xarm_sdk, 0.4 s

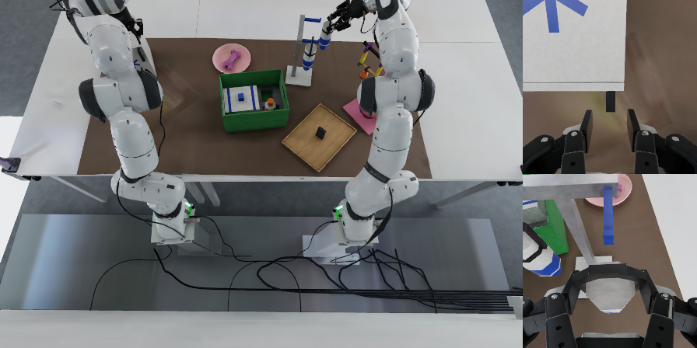R 733 -273 286, 8 74 -67, 99 -14 -4, 62. L 649 565 255, 0 -1 -100, 32 -95 1, 38. Camera -310 20 1193, 36 -1 -93, 1 -100 1
right.set_servo_cartesian([732.7, -273.5, 285.5, -176.6, -47.6, 79.2])
right.set_gripper_position(593)
left.set_servo_cartesian([649.3, 565.2, 254.7, 179.3, 0.5, 18.6])
left.set_gripper_position(368)

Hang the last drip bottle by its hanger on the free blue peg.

right.set_servo_cartesian([733.7, -265.0, 286.3, -176.6, -47.6, 79.2])
right.set_gripper_position(211)
left.set_servo_cartesian([650.4, 564.7, 256.5, 179.3, 0.3, 18.5])
left.set_gripper_position(363)
